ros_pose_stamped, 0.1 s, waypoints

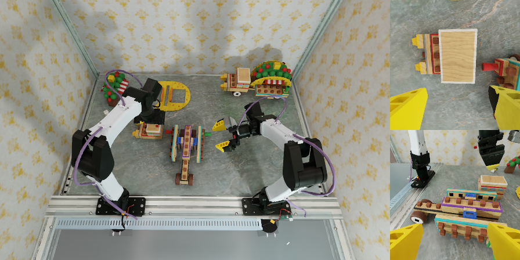R 245 -94 168, -12 96 -25, 99 12 -2, 74. L 337 189 148, 24 4 -97, -3 -100 -5, 71. Camera -165 3 954, 49 -1 -87, 0 -100 1
right_pose: {position: {x: 0.2449, y: -0.0939, z: 0.1683}, orientation: {x: -0.530, y: -0.589, z: -0.401, w: 0.460}}
right_gripper: {position: 0.0740}
left_pose: {position: {x: 0.3368, y: 0.1891, z: 0.1480}, orientation: {x: -0.992, y: 0.016, z: -0.120, w: 0.021}}
left_gripper: {position: 0.0714}

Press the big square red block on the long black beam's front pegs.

right_pose: {position: {x: 0.2451, y: -0.0932, z: 0.1679}, orientation: {x: -0.533, y: -0.585, z: -0.401, w: 0.462}}
right_gripper: {position: 0.0728}
left_pose: {position: {x: 0.3503, y: 0.1910, z: 0.1225}, orientation: {x: -0.992, y: 0.033, z: -0.119, w: 0.004}}
left_gripper: {position: 0.0721}
